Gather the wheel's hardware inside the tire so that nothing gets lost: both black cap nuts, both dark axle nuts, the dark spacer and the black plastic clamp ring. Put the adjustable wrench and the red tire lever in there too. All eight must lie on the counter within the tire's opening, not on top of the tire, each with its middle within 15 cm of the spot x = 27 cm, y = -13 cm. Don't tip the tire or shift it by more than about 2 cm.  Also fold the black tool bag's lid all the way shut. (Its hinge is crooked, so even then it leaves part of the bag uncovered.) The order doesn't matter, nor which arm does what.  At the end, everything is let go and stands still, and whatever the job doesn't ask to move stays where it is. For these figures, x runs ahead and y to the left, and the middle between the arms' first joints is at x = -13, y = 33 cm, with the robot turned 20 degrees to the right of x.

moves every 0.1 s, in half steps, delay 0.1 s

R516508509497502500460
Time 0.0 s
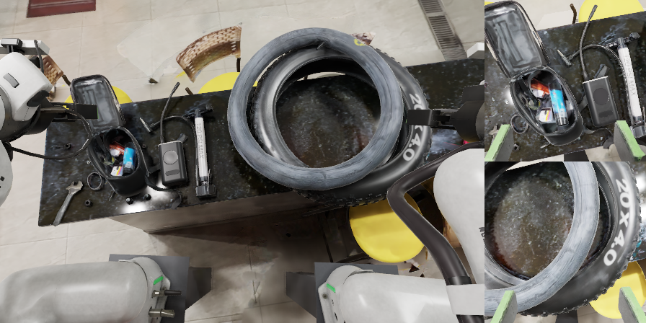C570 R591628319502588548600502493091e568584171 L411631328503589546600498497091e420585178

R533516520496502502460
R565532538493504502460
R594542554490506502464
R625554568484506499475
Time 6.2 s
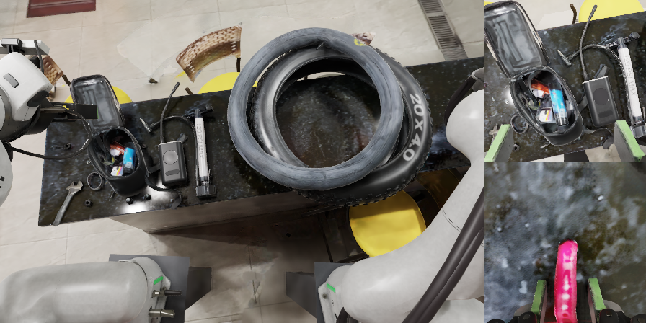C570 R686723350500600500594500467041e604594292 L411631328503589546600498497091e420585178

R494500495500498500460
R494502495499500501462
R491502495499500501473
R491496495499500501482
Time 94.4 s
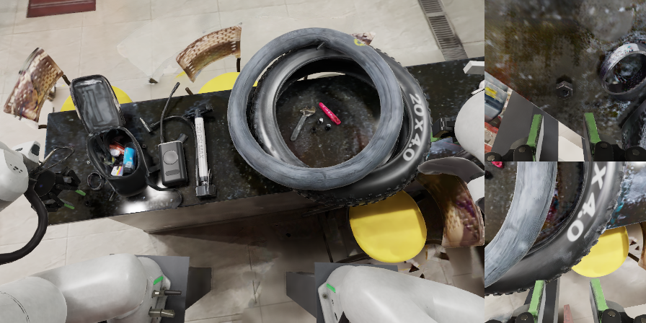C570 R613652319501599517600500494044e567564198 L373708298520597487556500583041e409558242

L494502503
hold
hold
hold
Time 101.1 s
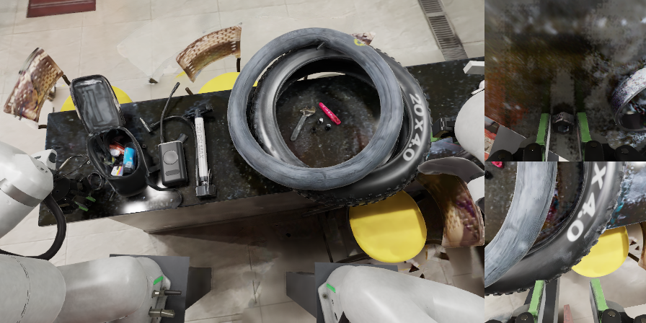C570 R613652319501599517600500494044e567564198 L375722298520597486557500582024e406561260

L499498499500498500481
L500498500500498500482
L500498500500498500482
hold
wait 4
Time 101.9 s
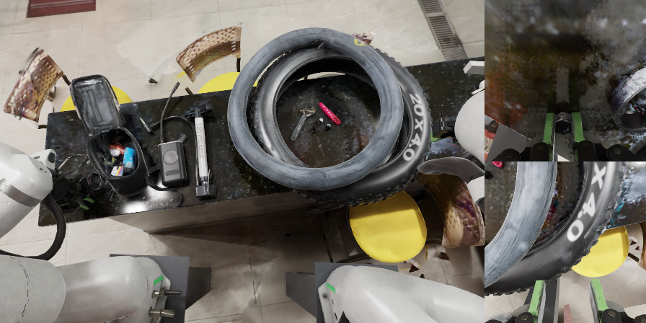C570 R613652319501599517600500494044e567564198 L375722298520597486556500583019e406561259

L497480503
L495458506
L501418520
L506384532
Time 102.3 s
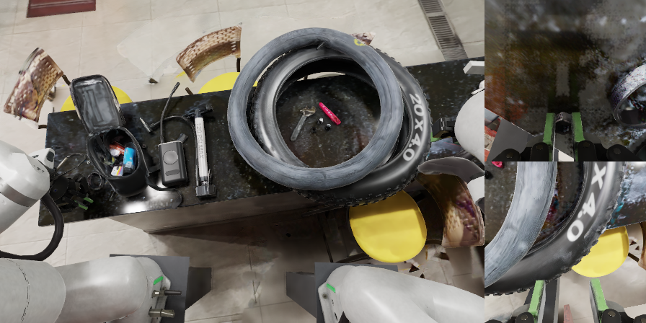C570 R613652319501599517600500494044e567564198 L374719298520597485556501583019e407560256

L533360550504500501490
L558348561507502501490
L591356570507502504490
L611368574506504505490
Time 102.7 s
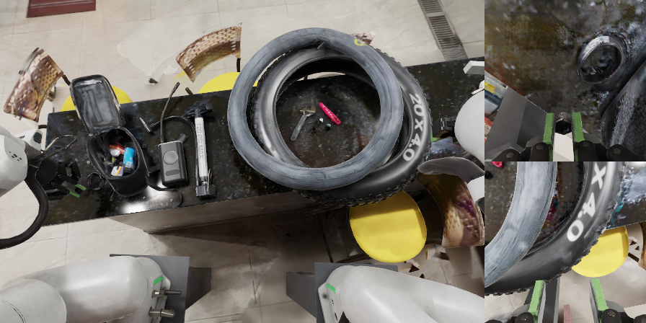C570 R613652319501599517600500494044e567564198 L378700305521597485556501583019e410558238

L629388575505504507490
L641404577505504507490
L653420578504504504490
L660430577503504503490
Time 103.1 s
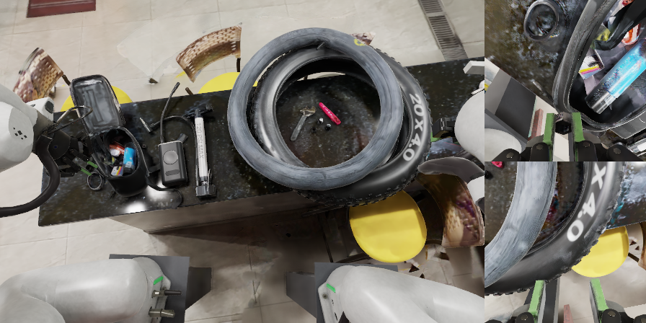C570 R613652319501599517600500494044e567564198 L399681317517598488557500582019e415559223

L665442575503504503490
L667450575
L672458573503504503490
L674464573
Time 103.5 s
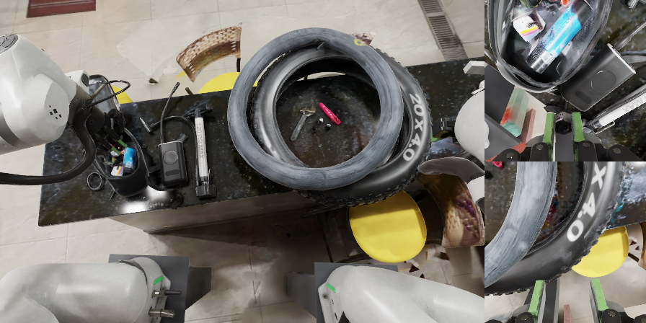C570 R613652319501599517600500494044e567564198 L422671327515598491558499581019e417559223

L677474570500504503490
L681484569500504503490
L686492567
L688498567499504501490
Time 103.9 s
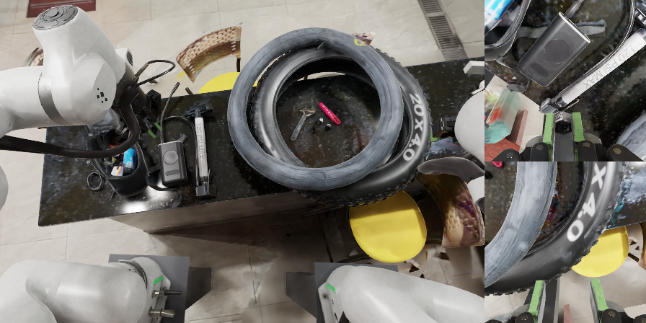C570 R613652319501599517600500494044e567564198 L444666334512599493559499580019e419558227

L693506565500504503490
L697512564
L702520561501504501490
L704526559501504501490
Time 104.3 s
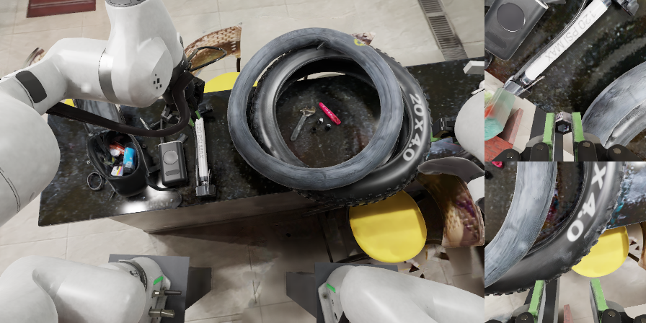C570 R613652319501599517600500494044e567564198 L470663340509599493561500579019e423558238

L702536555503506503490
L702542552503506503490
L706550545503506503490
L708556539504504501490
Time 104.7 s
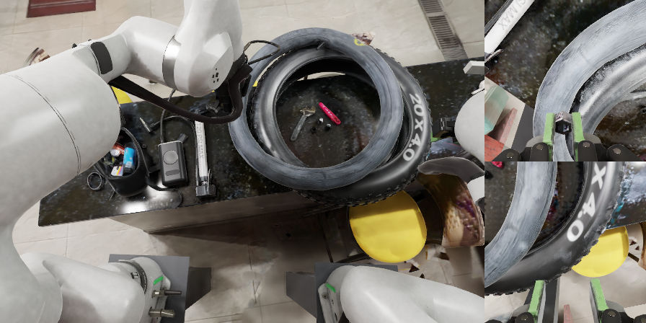C570 R613652319501599517600500494044e567564198 L496665344506600494562501578019e430559252

L708566531504504501490
L709574523504504501490
L706586515503506500490
L706596509503506500490
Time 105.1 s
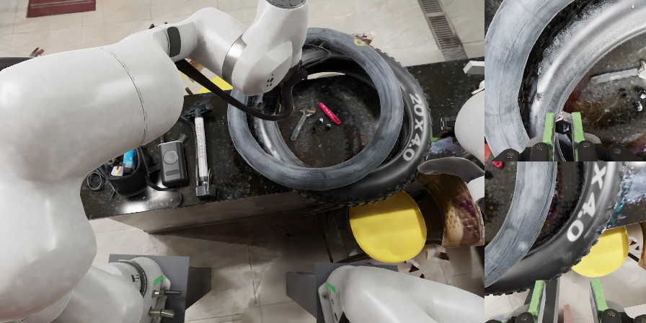C570 R613652319501599517600500494044e567564198 L522670346503600497564501577019e440565267

L700610501
L694622496503504500490
L681640492
L668652488503504500490
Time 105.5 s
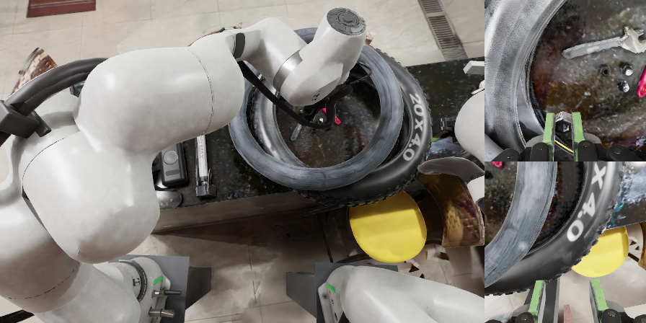C570 R613652319501599517600500494044e567564198 L549684344500600499565501576019e455578279

L644660491
L623664493
L595652497
L572638501
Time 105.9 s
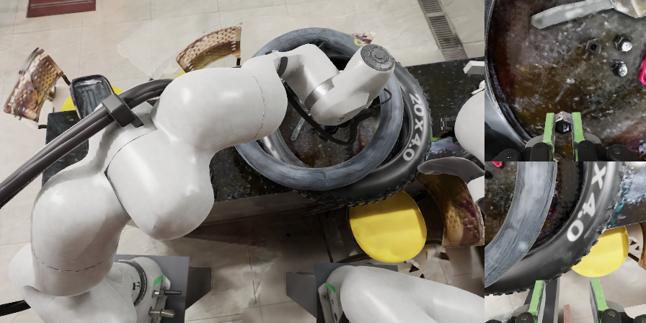C570 R613652319501599517600500494044e567564198 L562701341498600499566502575019e467591285

L554610503503502497490
L544588502
L538568500504502496490
L535556497503502494490
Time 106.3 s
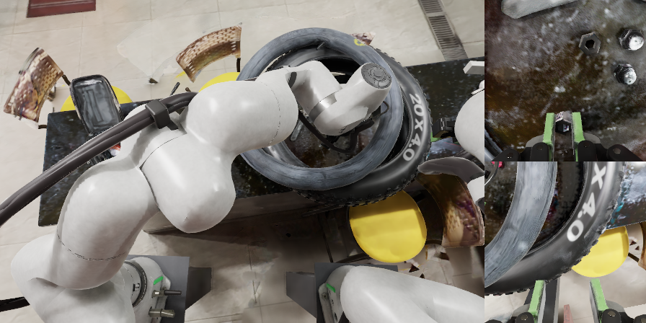C570 R613652319501599517600500494044e567564198 L567714341498600499566503575019e473600287

L531548496503502494490
L528544496503502494490
L527540495503502494490
L527536495
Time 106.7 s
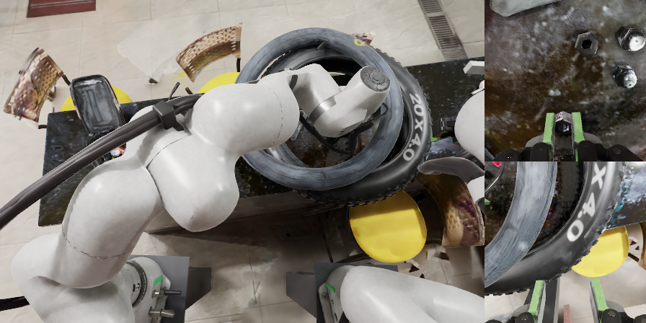C570 R613652319501599517600500494044e567564198 L567717342498600499566502575019e474602288

L525534493
L525532493
L525534493
L521530492
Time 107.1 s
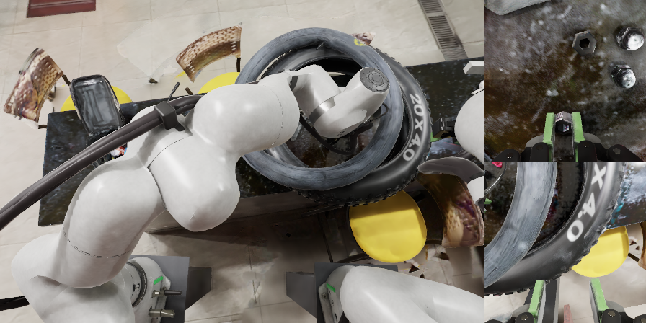C570 R613652319501599517600500494044e567564198 L568718342499600499566501575019e474603288

L515522495
L508510500
hold
L499494504
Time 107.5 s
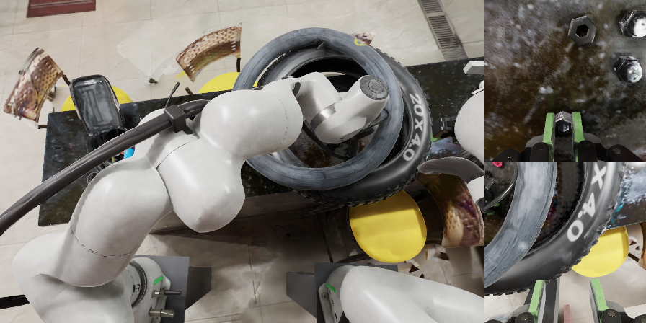C570 R613652319501599517600500494044e567564198 L571722341500600500567500574019e476606288

L496494502
L496496499
L496498496
L496498496
L496498496
L496498496
L496498496
L496498496
L496498496
L496498496
L496498496
L496498496
L496498496
L496498496
L496498496
L497498497
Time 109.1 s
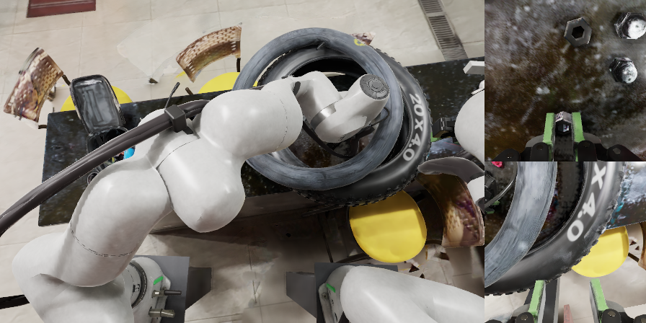C570 R613652319501599517600500494044e567564198 L571722341501600500567500575019e476606288

hold
hold
hold
hold
L500500500499500501535
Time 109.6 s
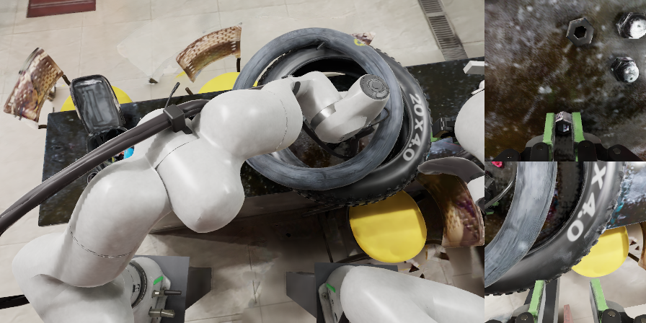C570 R613652319501599517600500494044e567564198 L571721341500600500567500575019e476605288

L500500500499500501535
L500500500500500500534
L503500503500500500525
L503500503500500500516
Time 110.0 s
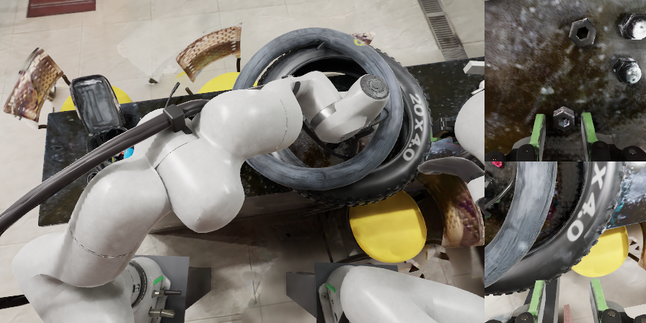C570 R613652319501599517600500494044e567564198 L570721341500600500567500575042e476605288

L501500501500500500507
hold
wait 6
L500478503
L497458503
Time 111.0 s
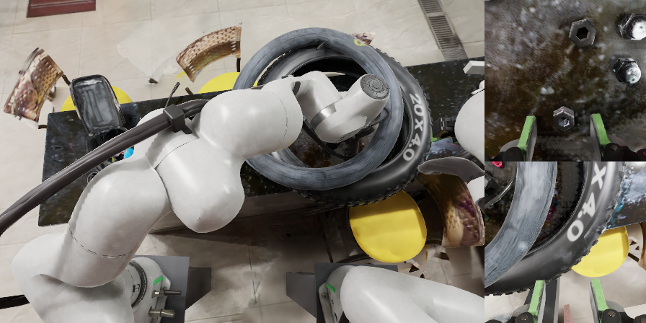C570 R613652319501599517600500494044e567564198 L570721341500600500567500575053e475605288

L482420508499498499500
L466392510499496499500
L434372516498492496500
L404364515497488494500
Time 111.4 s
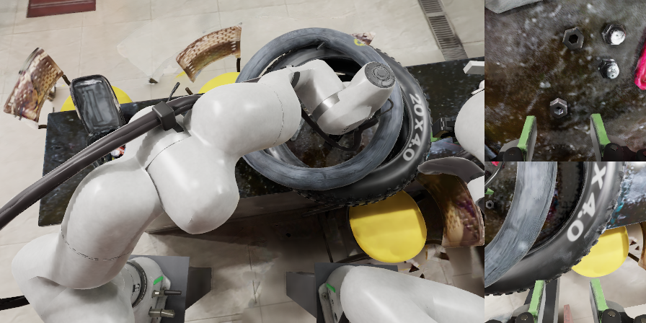C570 R613652319501599517600500494044e567564198 L569710344500600501565499576053e472599287

L372374513494486495500
L350384509494484495500
L335402503494486495500
L327414496495486493500
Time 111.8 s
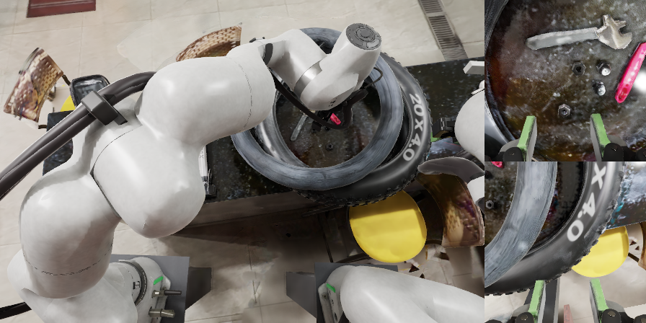C570 R613652319501599517600500494044e567564198 L554691351502600501557498582053e461585284

L323426489494484492500
L321432488497484492500
L318442485498484490500
L320448484500484489500
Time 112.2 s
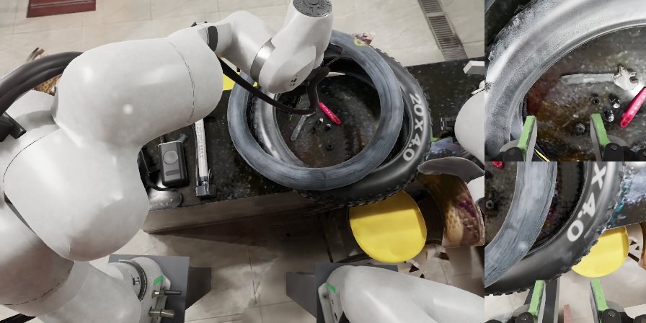C570 R613652319501599517600500494044e567564198 L529678353504600497548500588053e446571275

L318456480501482487500
L319460478504482487500
L319468475504482487500
L320472471505482488500
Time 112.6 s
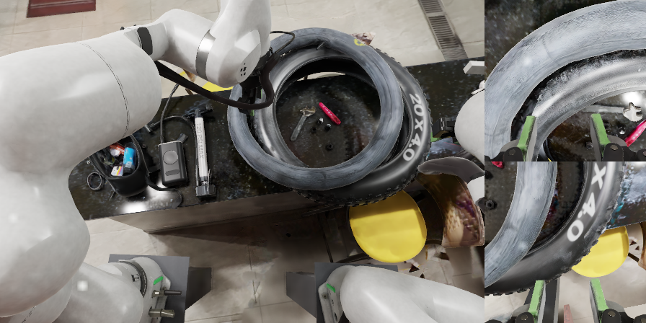C570 R613652319501599517600500494044e567564198 L502671353507600495538502592053e434563263

L323478465507484487500
L326482462507484487500
L327488458507484487500
L328492457507484487500
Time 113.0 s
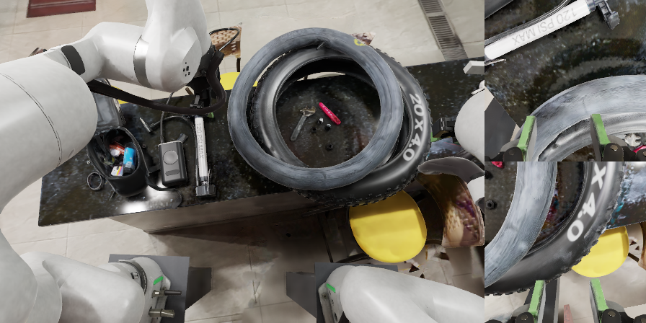C570 R613652319501599517600500494044e567564198 L471667349510599496527501596053e425558247

L331498451507484487500
L334500448505484486500
L335506444504484487500
L337510441504486487500
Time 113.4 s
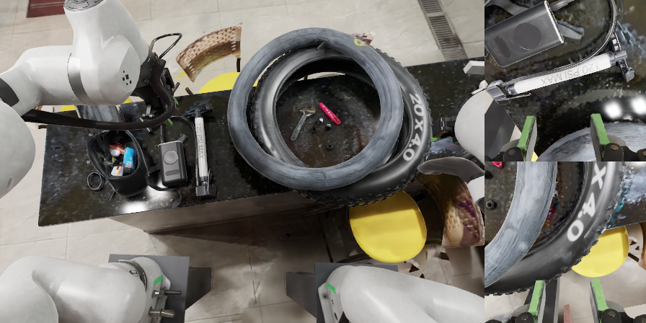C570 R613652319501599517600500494044e567564198 L447667344513599497517501598053e419558236

L340516438505486488500
L342522436504488490500
L344530433504488493500
L346536432504488493500
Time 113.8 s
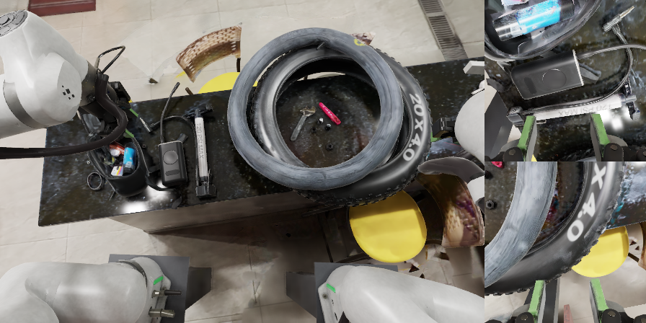C570 R613652319501599517600500494044e567564198 L422669337518598498507501600053e416558227

L348546432504490493500
L351556434504490493500
L357572437505490494500
L363586442507490495500
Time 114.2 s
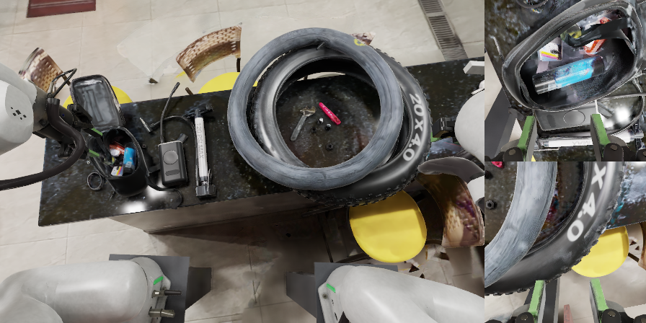C570 R613652319501599517600500494044e567564198 L398675326522598498498502600053e415559224

L380604453506492497500
L395618461504494498500
L421622474
L443620486504498501500
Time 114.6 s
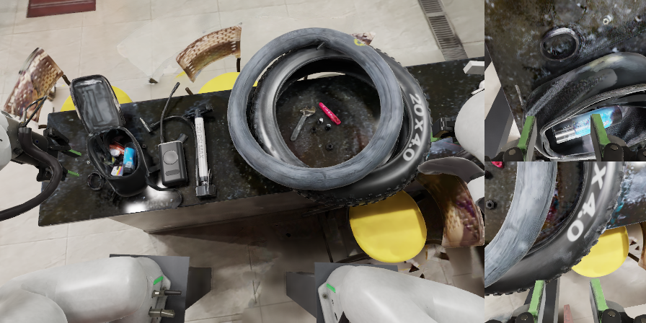C570 R613652319501599517600500494044e567564198 L380688317525597500492502600053e412559229

L464608494
L479598500
L487576505
L490560507504502504500
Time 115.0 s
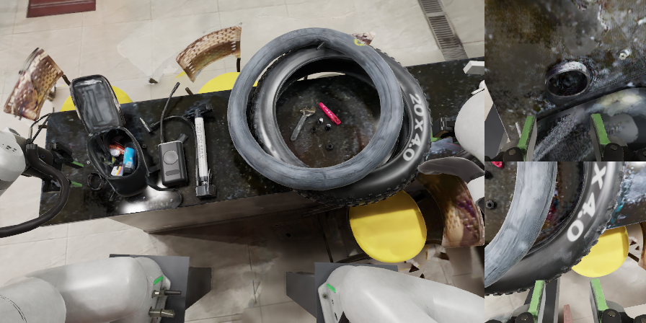C570 R613652319501599517600500494044e567564198 L376703314526597500490502599053e409558243

L490538507504502504500
L488524508506502503500
L486512509507502504500
L485508511507502504500
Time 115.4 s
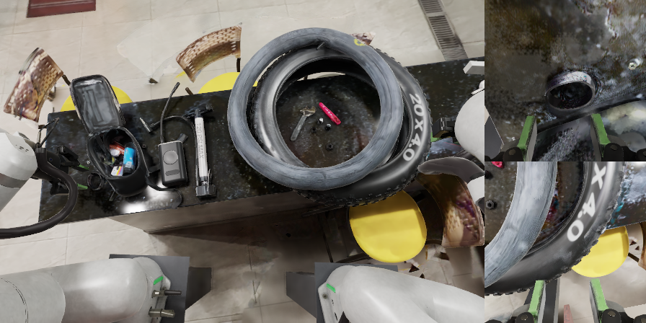C570 R613652319501599517600500494044e567564198 L377708314526597499490503599053e408559249

L485506511507502504500
L486506509507502504500
L489506506506502503500
L494504503
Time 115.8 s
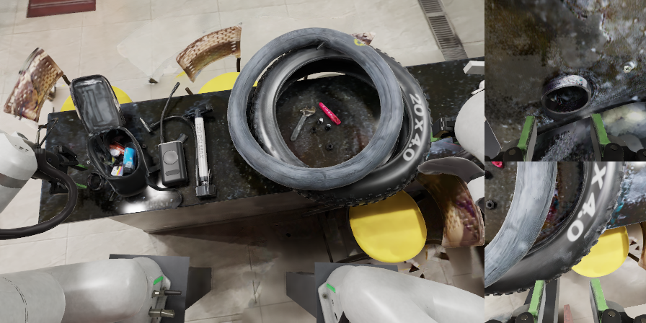C570 R613652319501599517600500494044e567564198 L375708315525597501491501600053e408559250

L499504501
hold
hold
hold
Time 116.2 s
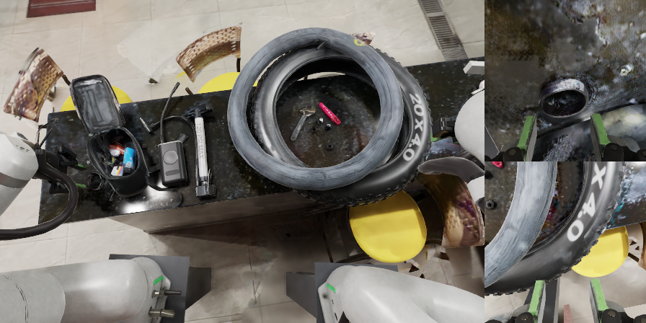C570 R613652319501599517600500494044e567564198 L375709315524597502492500600053e408559251

hold
hold
L503512500500498500529
L506524500500496500529
L511540500500496500526
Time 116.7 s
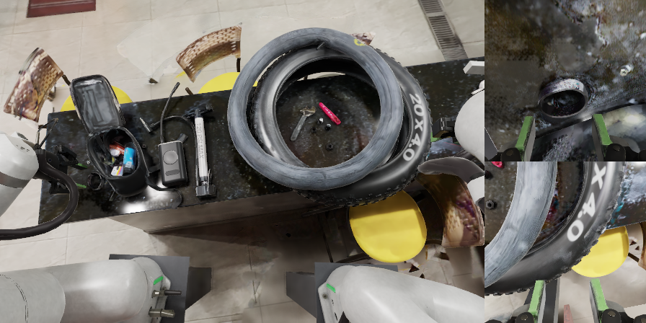C570 R613652319501599517600500494044e567564198 L375710316525597503490499600065e408559252

L513550498499496501516
L514550497496496502508
L511540497
L510532498
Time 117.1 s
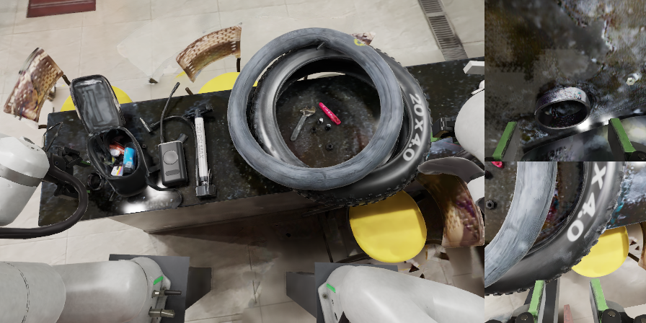C570 R613652319501599517600500494044e567564198 L376715315524597504488499599082e408561258

L509526502
L507522504500498500500
L507522507
L506518505
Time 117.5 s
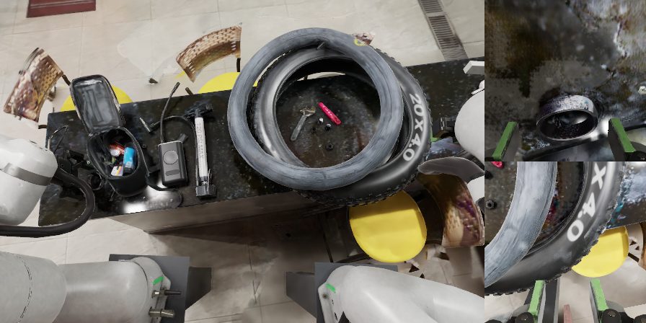C570 R613652319501599517600500494044e567564198 L377719315524597503487500599082e408562263

L505518507
L506518508
L505514510
L503510508
